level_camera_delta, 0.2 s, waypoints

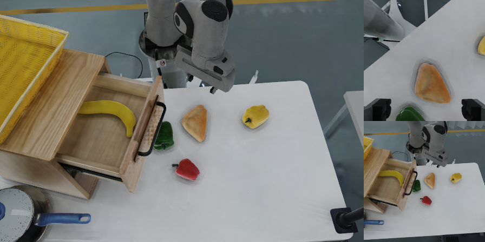R 49 821 591, -9 99 -11, 83 1 -56, 75. Camera 997, -2 88 48, 100 2 0

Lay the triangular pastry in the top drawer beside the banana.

R511541506497493500502
